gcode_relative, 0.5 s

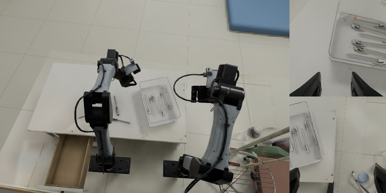R 278 -229 577, 48 1 -88, 4 -100 1, 98. L 437 104 403, 20 -59 -78, -88 -46 12, 41. Camera -104 16 1258, 46 2 -89, 6 -100 1

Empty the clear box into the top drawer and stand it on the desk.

T2 G91 G1 X20.6 Y-50.2 Z-7.2 A-2.4 B-3.2 C-3.8 S40.8
